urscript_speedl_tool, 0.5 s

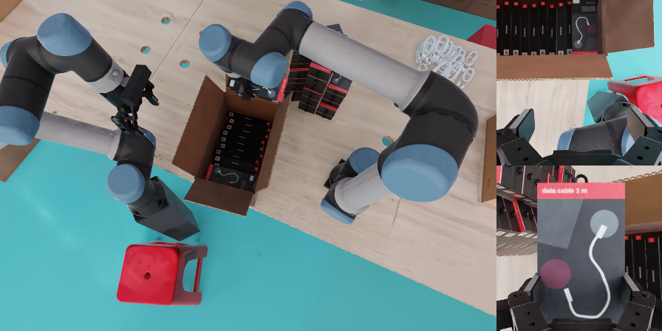R 20 763 557, 34 90 28, -30 39 -87, 66. L -272 686 391, 25 97 -6, -27 1 -96, 85. Camera 1122, -1 94 35, 100 1 0

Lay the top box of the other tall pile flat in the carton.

speedl(in_tool([0.001, -0.002, 0.001, 0.00, 0.00, 0.00]), a=5) # right
rq_move(89) # right
speedl(in_tool([0.000, 0.000, 0.000, 0.00, 0.00, 0.00]), a=5) # left
rq_move(0) # left
